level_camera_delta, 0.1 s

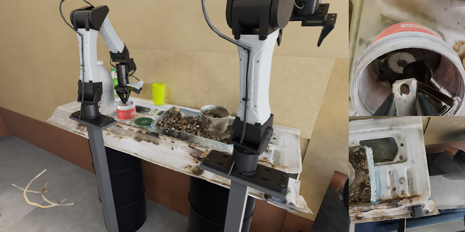R 364 29 619, 27 87 40, 83 0 -56, 98. L -267 346 1015, -1 100 1, -15 1 -99, 19. Camera 440, 0 40 92, 100 0 0

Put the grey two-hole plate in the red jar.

R500500500 L498536497498500501492
